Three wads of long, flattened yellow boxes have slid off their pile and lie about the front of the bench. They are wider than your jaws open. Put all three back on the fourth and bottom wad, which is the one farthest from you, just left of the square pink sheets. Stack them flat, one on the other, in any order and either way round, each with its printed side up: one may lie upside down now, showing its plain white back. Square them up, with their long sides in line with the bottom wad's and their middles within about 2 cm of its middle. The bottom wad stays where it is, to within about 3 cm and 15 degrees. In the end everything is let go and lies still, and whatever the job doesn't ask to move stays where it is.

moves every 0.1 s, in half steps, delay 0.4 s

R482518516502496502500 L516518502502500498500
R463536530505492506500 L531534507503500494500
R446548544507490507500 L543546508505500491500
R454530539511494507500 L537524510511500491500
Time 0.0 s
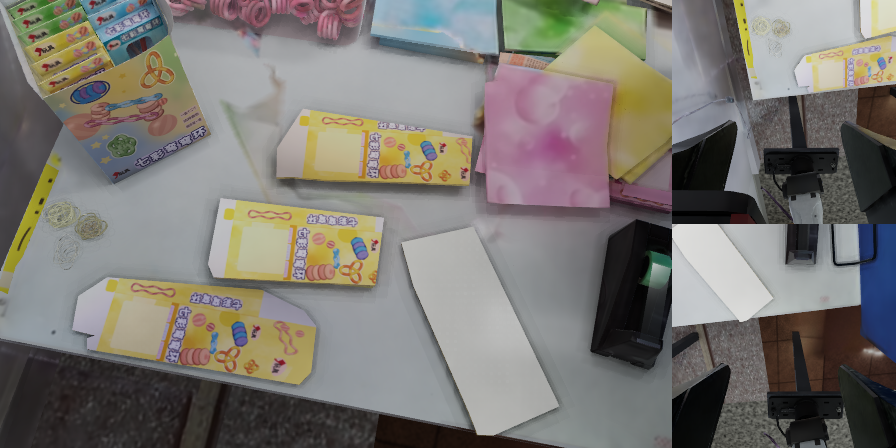C568 R566599258515587547596499472087 L418600304515589542596498470087

R452522545517496508500 L540516514517498488500
R449524548519496510500 L544518518519496486500
R439536553517492510500 L552530515517498486500
R450520543517494510500 L542518516515498488500
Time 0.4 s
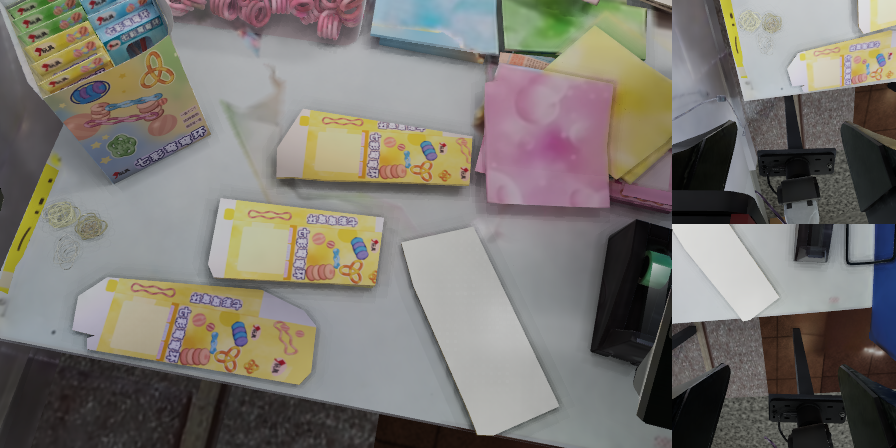C568 R562606261512589545597499476087 L422609304516591538595496469087

R451518547517494510500 L542518520517498486500
R447524552517494512500 L544520520517496486500
R437538555515492512500 L552528517516498484500
R446532546511494511500 L542516516515498486500
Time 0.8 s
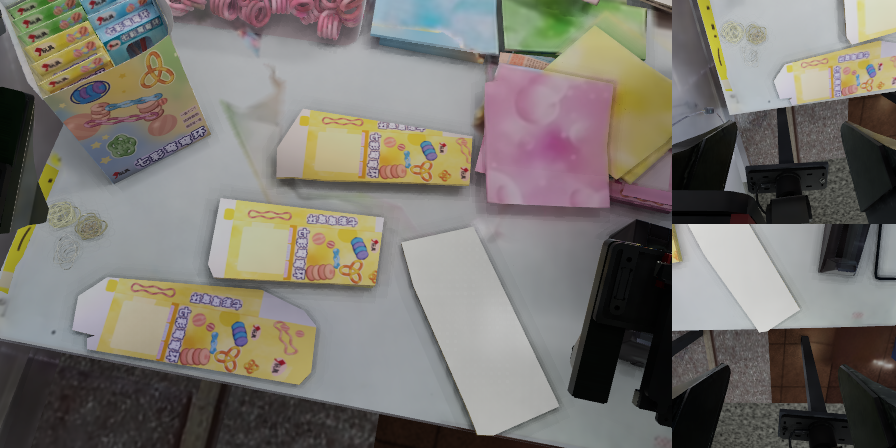C568 R553615268506587549598503481087 L429617304520590540595493469087

R445534552511494511500 L542514520517496486500
R444538556513494511500 L546516521517496486500
R436546557513490513500 L552526519516498484500
R445538548511492511500 L542516518515498486500
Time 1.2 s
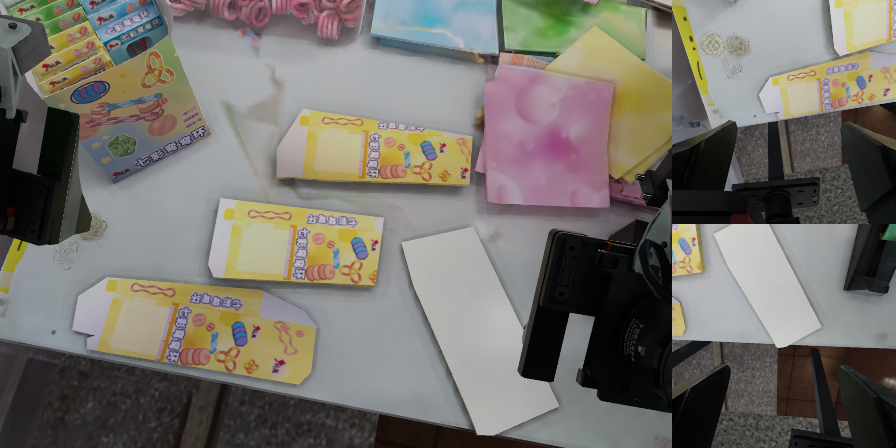C568 R547619272502585553599507485087 L434623305523588541594490468087

R443534552511492513500 L542516520516496484500
R439534555513492513500 L547514523518498484500
R432544557513490513500 L554526520516498484500
R444536546509492511500 L544514520515498486500
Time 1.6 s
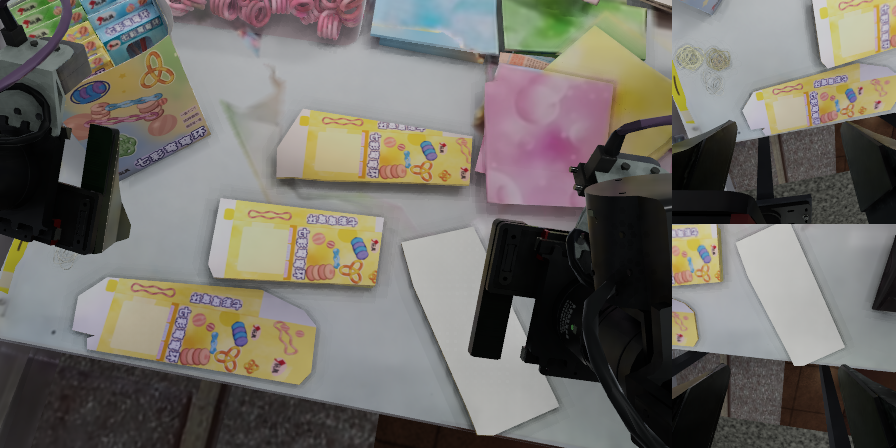C568 R540627279497583555599511490087 L441630306527586543594487468087

R443534548511492513500 L545514524516496484500
R441534552513492513500 L547522527516496484500
R431544555513490513500 L555534524514498484500
R440538546509492511500 L546524521513498487500
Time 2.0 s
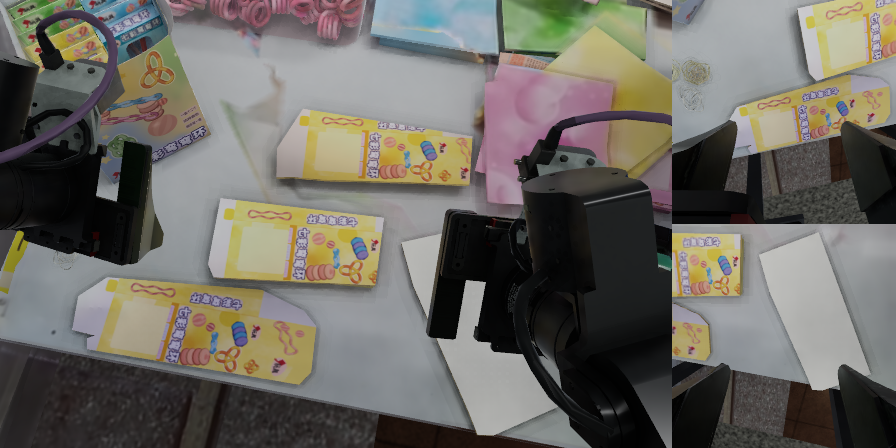C568 R531636286490581557599515496087 L448637307531583545593483467087

R441536548509492513500 L547526527513498487500
R439534551511492513500 L549530527512496485500
R431540553512490515500 L555538524510498485500
R438536545511490513500 L546530521509498487500
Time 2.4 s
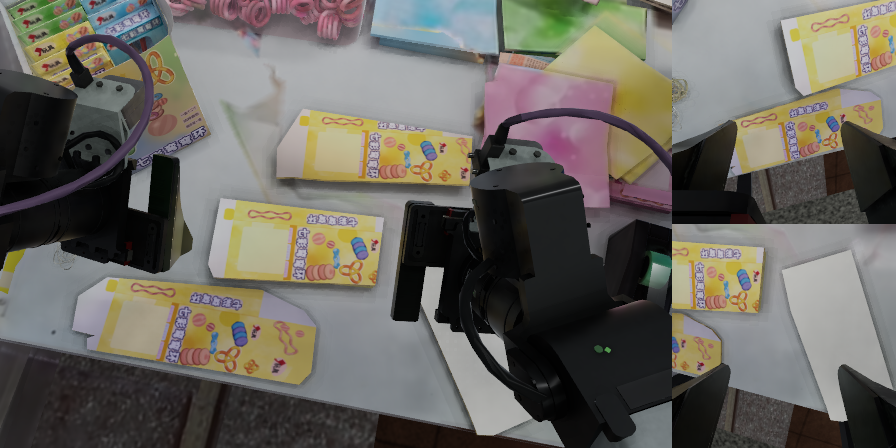C568 R525641291486579560598518500087 L453642308535580548592480467087

R444526542511492513500 L543522524511498487500
R452518539511492511500 L539514524511496487500
R453518535509494511500 L536516520511498489500
R457516531507494509500 L532514517509498491500
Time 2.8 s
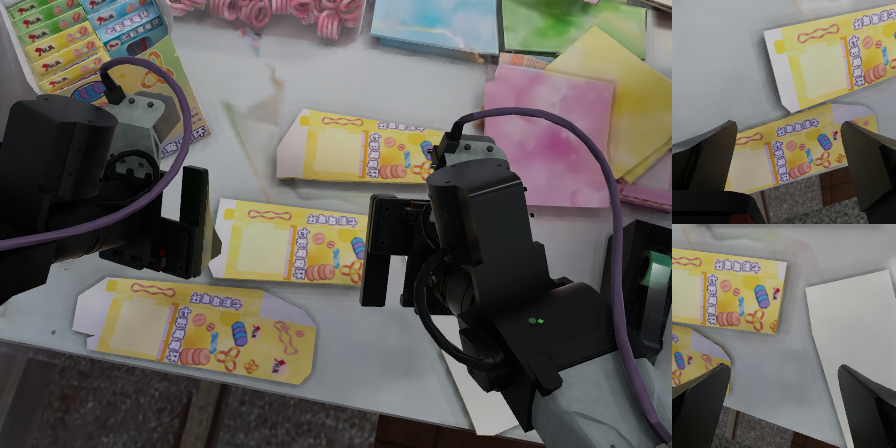C568 R518649298480577561598521505087 L459649309538578550591477466087

R461508528509494509500 L528512515507498491500
R463498528509494509500 L526508513507498491500
R465494528509496509500 L521508512507498493500
R467496528509496509500 L519508510505498493500
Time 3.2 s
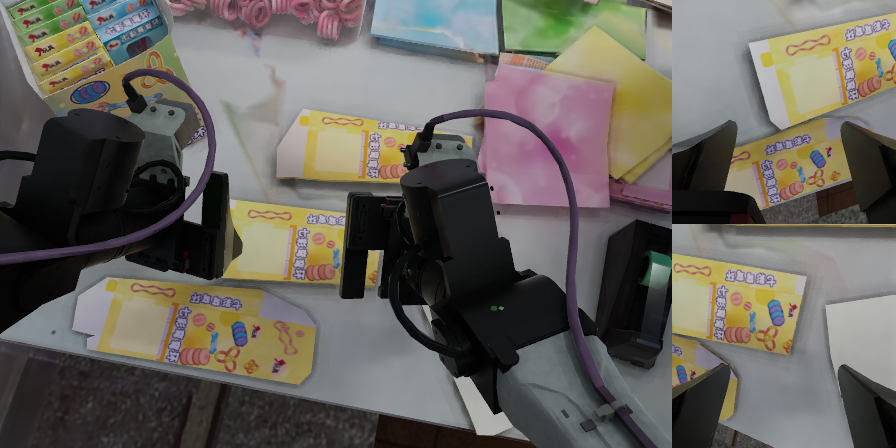C568 R513655301477575562597523509087 L463654311541575552590475466087

R467494528509496509500 L519508510505498493500
R467492530509496509500 L519508510505500493500
R469488527509496509500 L517506508504500496500
R472484523509496507500 L515502507
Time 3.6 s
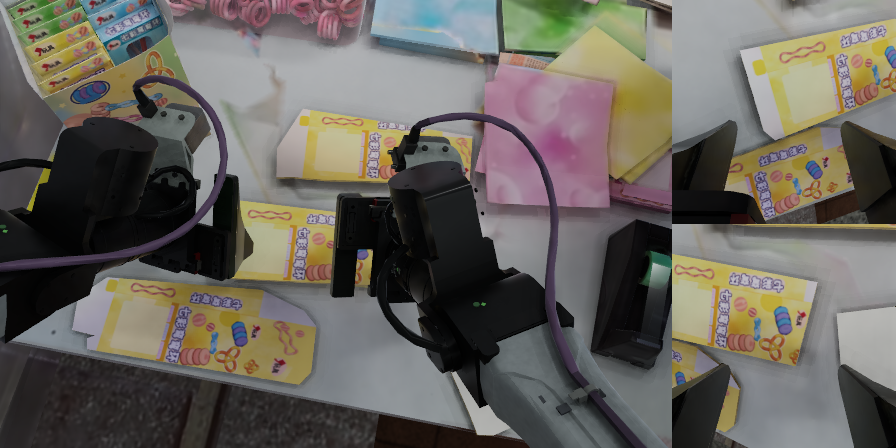C568 R510658303475574562596524510087 L465656312542574553590473465087

R474482521507498507500 L513498505
R476482519507498507500 L511496507504500496500
R478482518507498507500 L509496507504498496500
R480484516507498505500 L509496507504498496500
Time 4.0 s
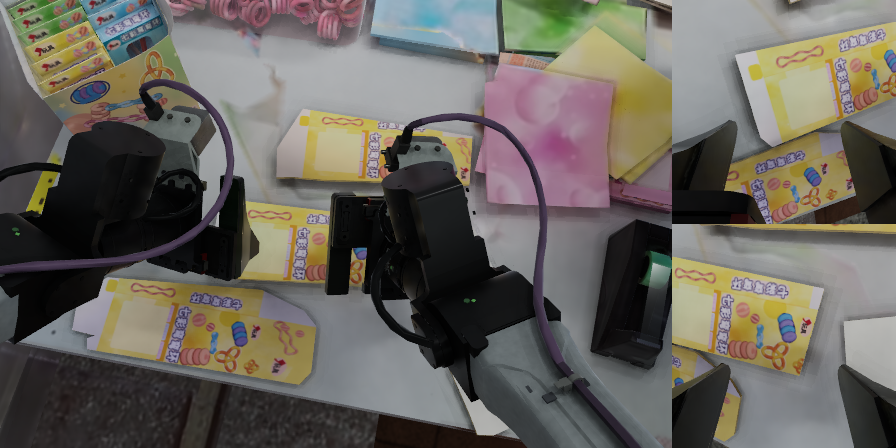C568 R509660304473574562596525512087 L467657312543573553590473465087

R481486514505498506500 L509498505
R487490509 L506500501
R494496505
hold
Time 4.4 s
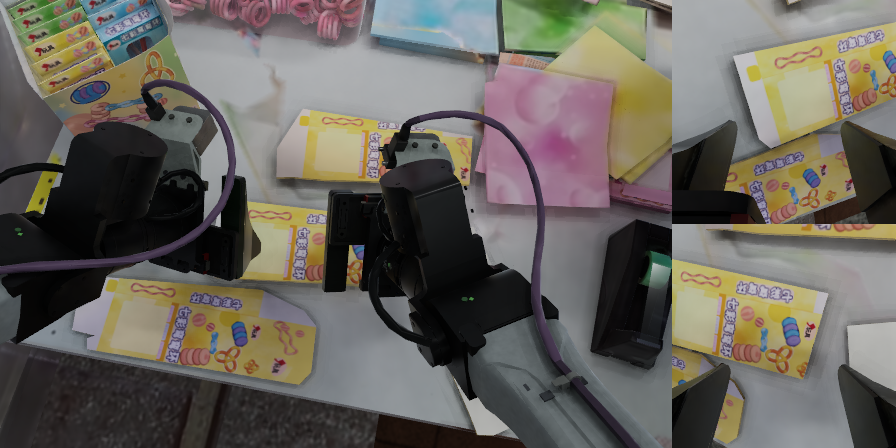C568 R508659306472572563596526513087 L467657313543572554590472466087

hold
L498502498
hold
hold
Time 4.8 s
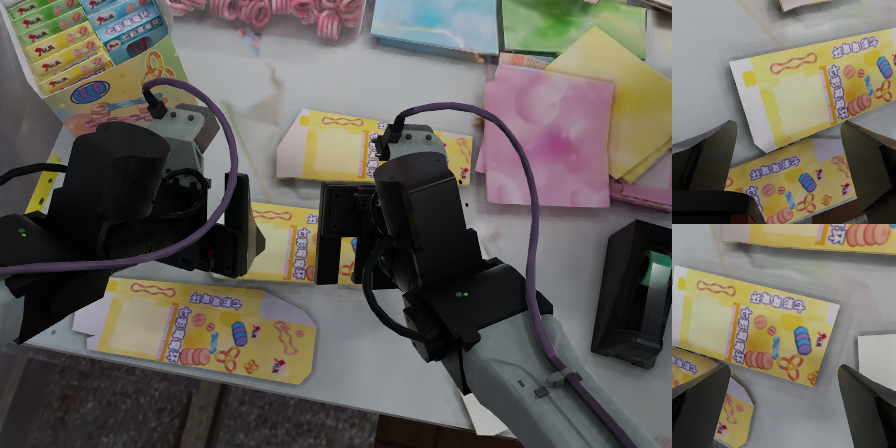C568 R506657307470571564595528514087 L468657313544571555589471466087

hold
R500516500504500498500 L498518500
R498530500508500497500 L498532502
R498540498510502497500 L498542504498502500500
R503542492506502495500 L501526506
R505540493503502494500 L503514510
R508532499505504493500 L505508512504502496500
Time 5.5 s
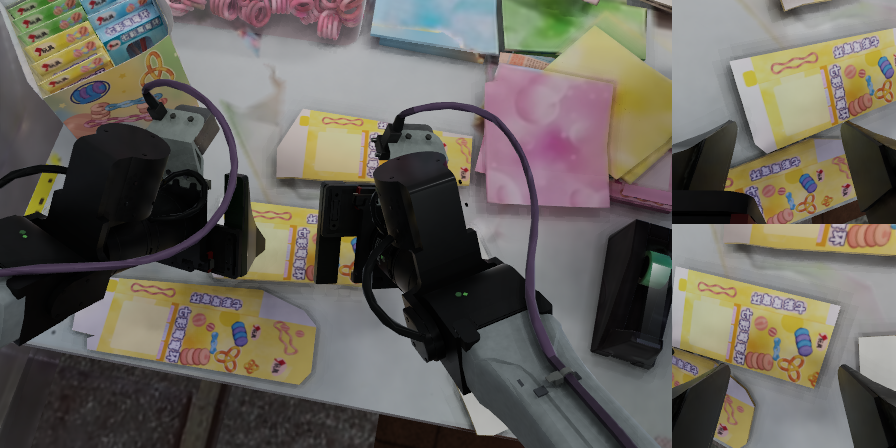C568 R505657308469569566595529514087 L468659313544572554590471466087

R510532497505504493500 L503512510
R511536493505504491500 L503516506
R513538493503504492500 L503514506
R514536495505504491500 L503514508
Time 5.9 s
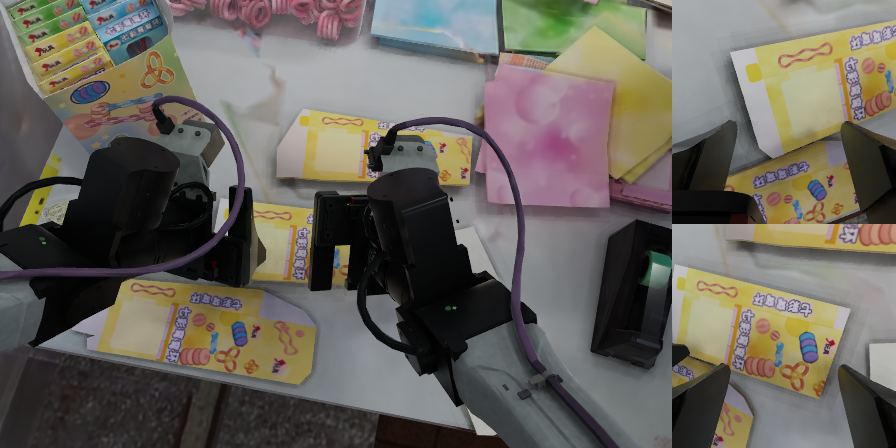C568 R504661308468567567594529516087 L468664313543573554590472466087

R514534495505504491500 L501512508
R513528493503504490500 L501506506
R513522493501504490500 L500500504
R513518493501504492500 L501498506
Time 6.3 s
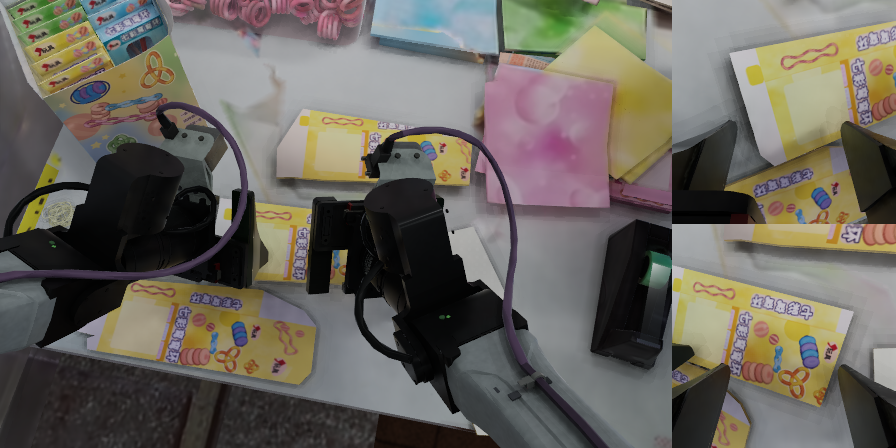C568 R503664308468565569594529517087 L468667313543573554590472466087

R515518492499504492500 L500498504
R515518492499504492500
R517520490499504490500
R515518490499502492500
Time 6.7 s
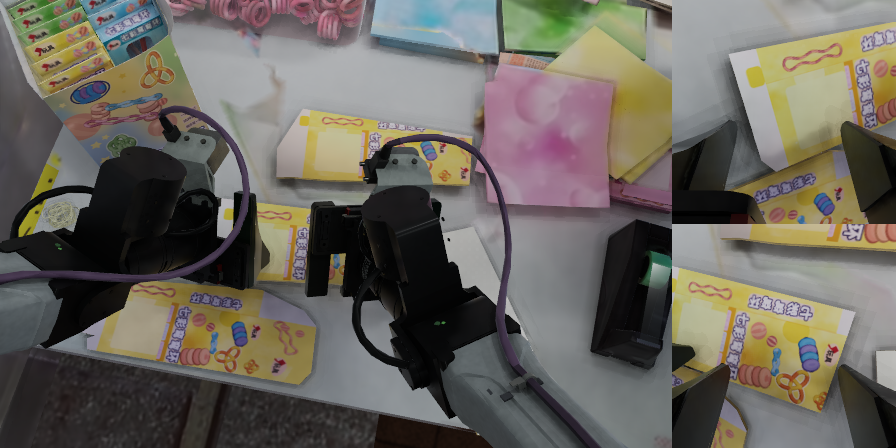C568 R503665308468564570594528517087 L468668313543572554590472466087

R509512493499500494500
R504504500
hold
hold
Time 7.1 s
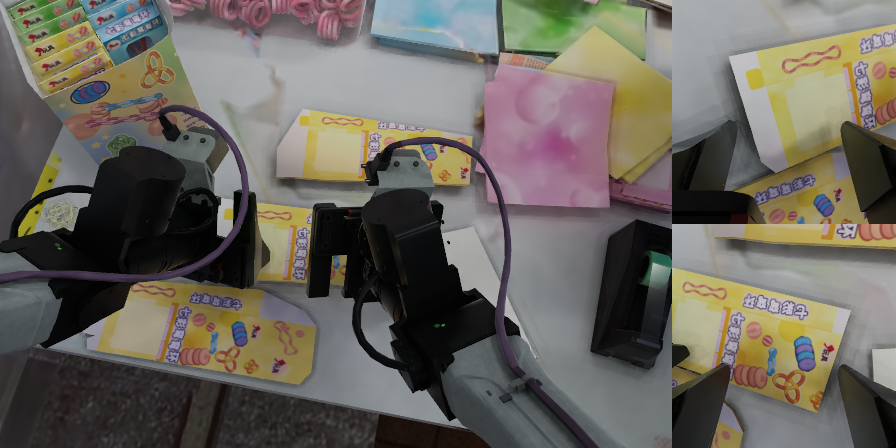C568 R504666308470565570595527515087 L468668314544572554590471466087

hold
R486502501 L512502499
R474506503 L526506497
R460506504 L538504496
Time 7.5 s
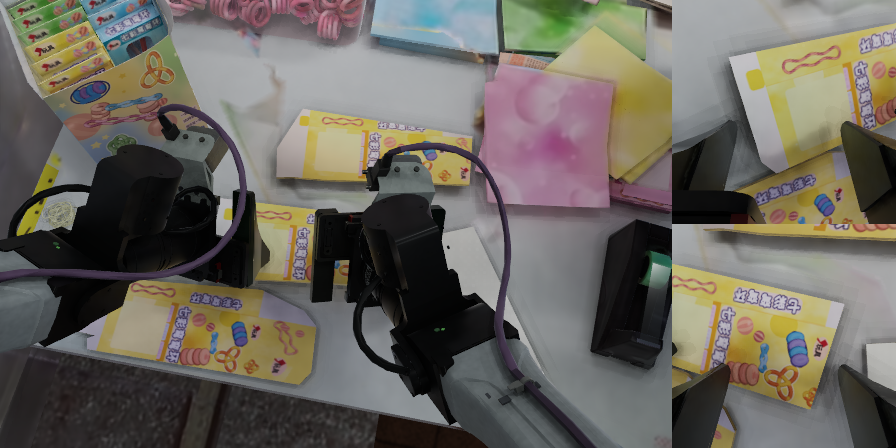C568 R505667307472566570596525515087 L469668314544572554589471465087

R455498511 L546500497
R467486513 L536496496
R473482509499502506500 L528492495496498496500
R474446503497498508500 L527458491493498495500
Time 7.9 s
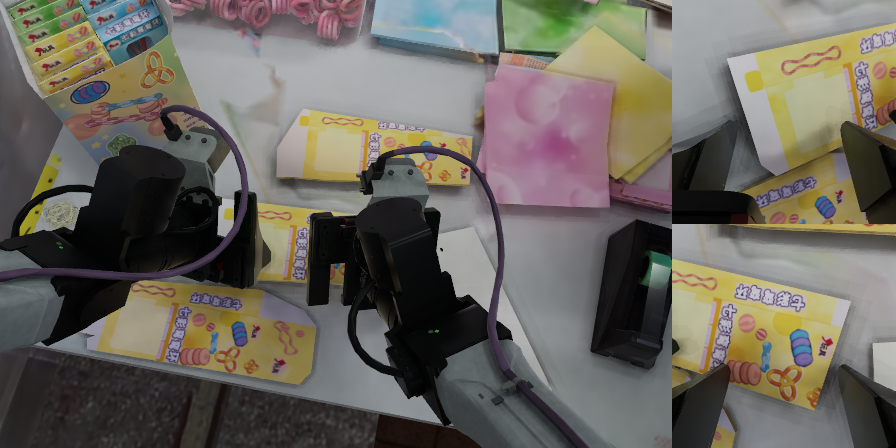C568 R503669307472566569596523516087 L469668314545571554589471464087

R476414502497498510500 L529424491493500495500
R501400512499496512500 L554410498493498495500
R526392521501494514500 L577400506497496492500
R526396521506492516500 L579410506501498490500
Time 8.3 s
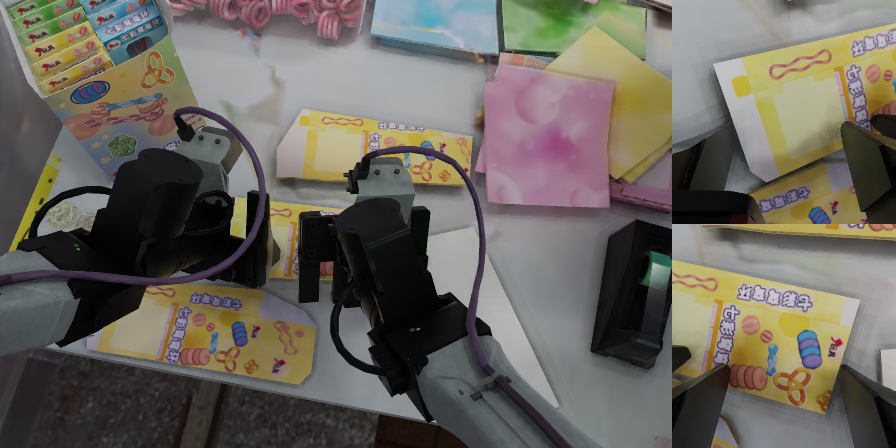C568 R502670308476567570597519514087 L471669315543571555590474465087

R529396525508488517500 L583428505499496490500
R525402524508484517500 L575454504495494494500
R520406520508482517500 L569468505494492499500
R504408518508484517500 L554472500496492498500
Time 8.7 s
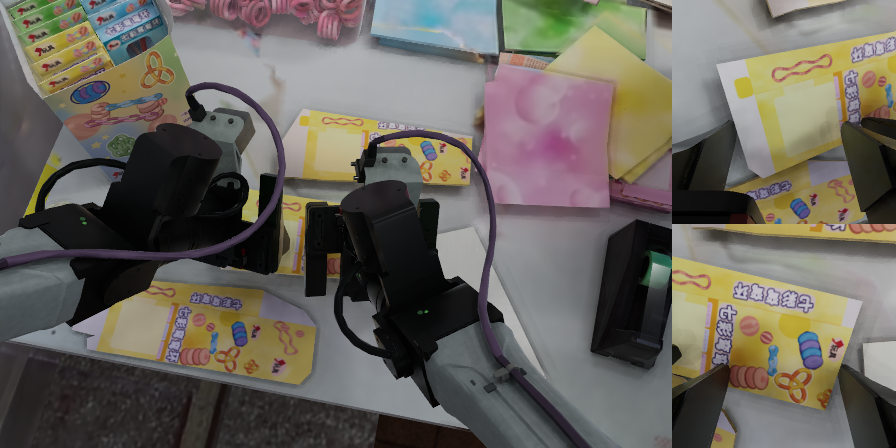C568 R507666309479571568598518511088 L476661316541573554590474466087

R497408514510484517500 L546468499496492496500
R493406515512484517500 L542468502498492496500
R495408515512484517500 L547468503498494496500
R496408517512486517500 L546468501500496496500
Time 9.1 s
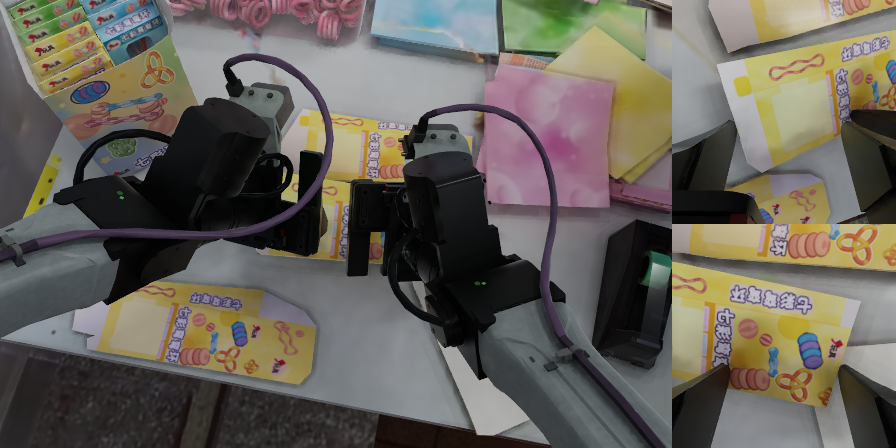C568 R516663312479572566598519511088 L486656318542573554590473467087

R492408515512486517500 L542468500500496496500
R487408513514486517500 L538470498500496496500
R487412511512486515500 L538470498500496496500
R489412511512486515500 L540470498499496494500
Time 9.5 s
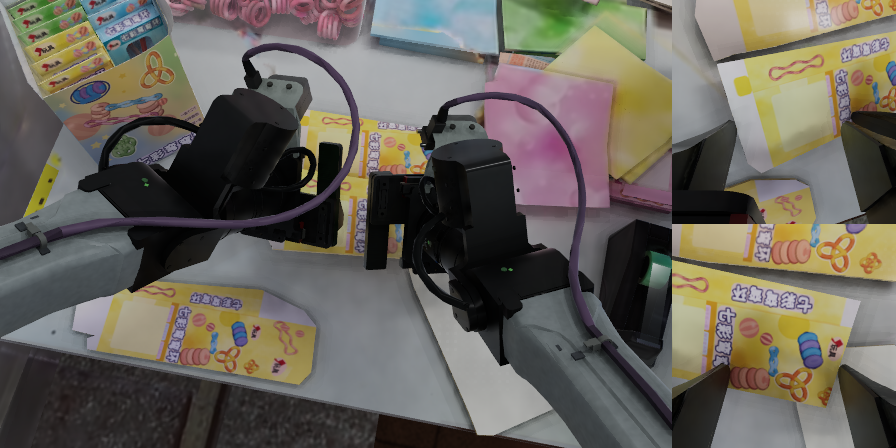C568 R520662313477573565597520512088 L490655319540574554591473469087

R487412513512488515500 L538470498499496494500
R483416510514488517500 L534470496501496494500
R477420506512488517500 L530472495501496494500
R474422505512488515500 L526474495501498494500
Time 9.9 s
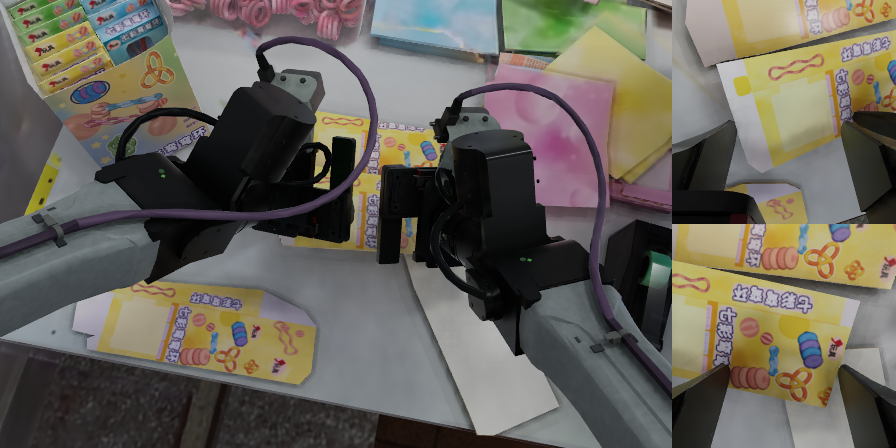C568 R523660314476573564597521514088 L493654320539575554592474470087

R474422505512488515500 L526474495501498494500
R475422507514490515500 L528472495501498494500
R475426507514490515500 L528472495501498494500
R477444506509492513500 L528474495501500492500
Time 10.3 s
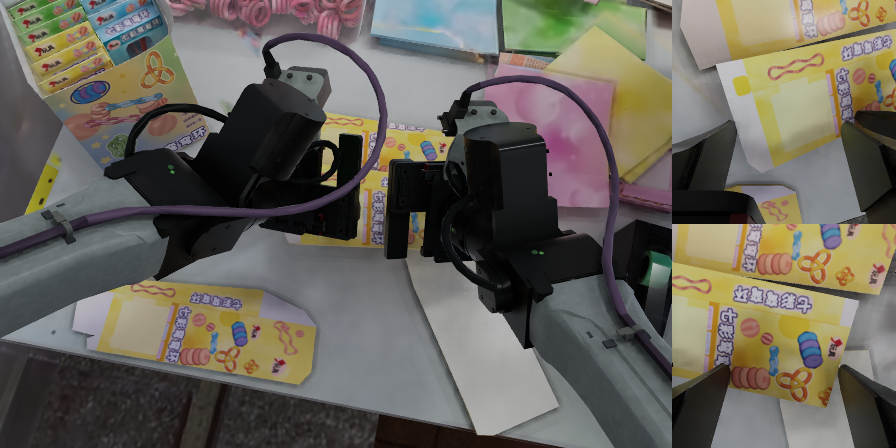C568 R525660315475573564597521514088 L494653321539575554592474471087

R474470503505492512500 L525480493501502492500
R472496497499490510500 L523486494499504492500
R473510491497492508500 L524486496501504492500
R477510490497492506500 L526484497501504490500
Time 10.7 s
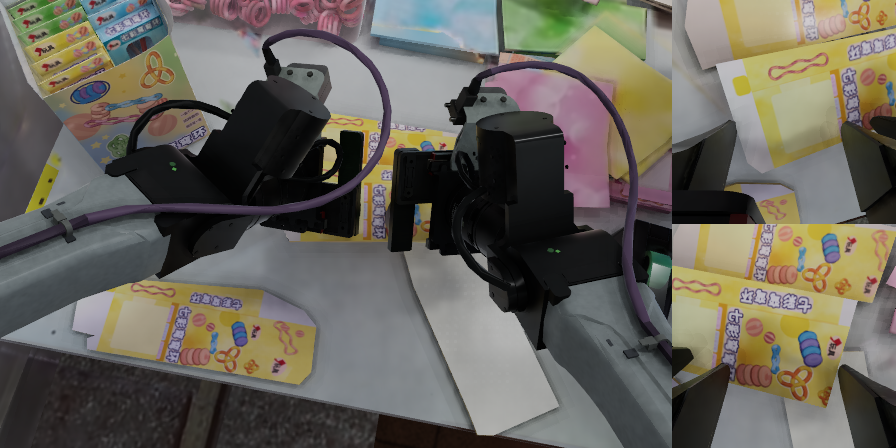C568 R525650316473568568596522516088 L494652321536575555593475473088

R477510492497494506500 L526484499503504490500
R477510492497494506500 L526482499503506490500
R479510492497494506500 L528482501503506490500
R479510492497494506500 L526482501505506489500
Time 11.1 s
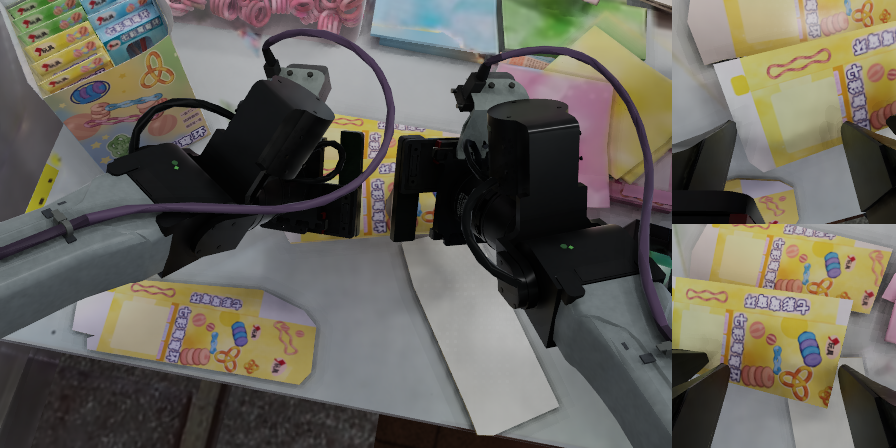C568 R524649317471567569596523517088 L494652320535576555594476474088

R480516520497496510500 L535488531505508493500
R479522550497498514500 L540494558504510496500
R478526555497498514500 L541494564506510497500
R476550561492496517500 L530494573506512497500
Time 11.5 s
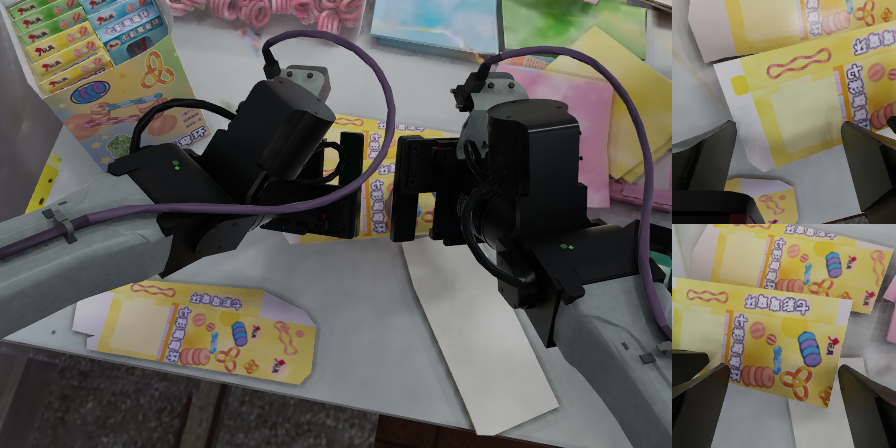C568 R524649317471567568596524518088 L493652320534577554594476475088

R494578559485500514500 L508500580507510505500
R510586553483504510500 L495510571503508510500
R511598549479506510500 L491524565499510512500
R511600549479506510500 L484530562498512516500
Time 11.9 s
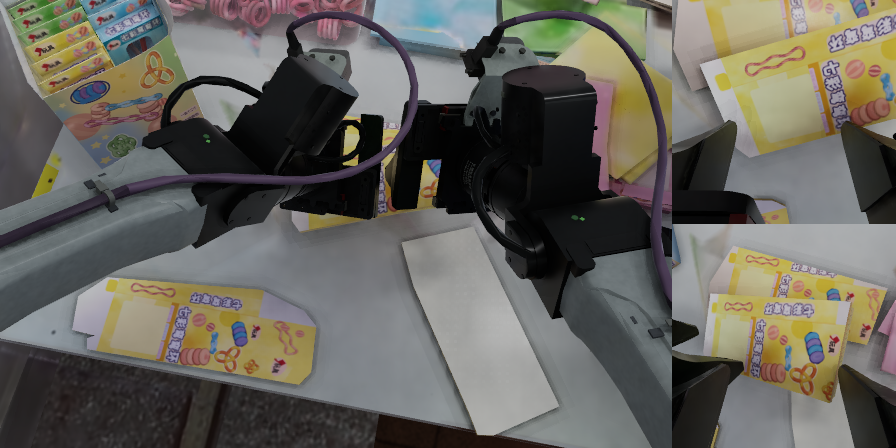C568 R522642326465560572594528521087 L500652328536576554593475473087

R508594539479506508500 L483526552497510514500
R510608517479506506500 L477546527495510513500
R508620495476506502500 L470560505495508511500
R509614491478506500500 L470558499495506511500
